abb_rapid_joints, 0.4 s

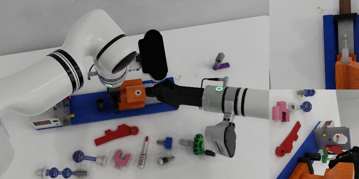R joints 19 108 73 66 104 -44 4, 421 -28 147, 44 79 -42, 21 37 91, 0. L joints -80 -104 -39 -49 114 -67 33, 458 55 111, 26 1 -97, -97 0 -26, 26. Camera 110 55 785, 45 -7 -89, -15 -99 0
T_ROB_R: MoveAbsJ [19.5,107.6,73.1,65.8,103.8,-43.6,3.7], vmax, fine, tool0;
T_ROB_R: g_MoveTo 0.0;
T_ROB_L: MoveAbsJ [-80.5,-103.7,-38.6,-48.6,114.4,-67.1,32.8], vmax, fine, tool0;
T_ROB_L: g_MoveTo 25.9;

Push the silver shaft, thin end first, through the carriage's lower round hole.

T_ROB_R: MoveAbsJ [19.1,107.1,73.6,65.5,104.6,-44.5,3.2], vmax, fine, tool0;
T_ROB_L: MoveAbsJ [-80.5,-103.7,-38.4,-48.9,114.3,-67.0,32.4], vmax, fine, tool0;
T_ROB_L: g_MoveTo 38.2;
